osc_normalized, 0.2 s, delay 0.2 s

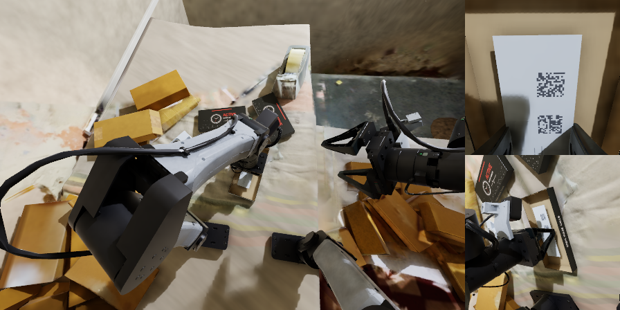R 209 -168 213, 30 59 -75, -43 -61 -66, 98. L 223 26 25, -2 -3 -100, -19 -98 3, 41. Camera 64 19 565, 35 12 -93, 13 -99 -8

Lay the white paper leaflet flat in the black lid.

[0.000, 0.000, 0.000, 0.000, 0.000, 0.000, -1.00, -0.006, 0.002, -0.003, 0.000, 0.000, 0.000, 0.20]
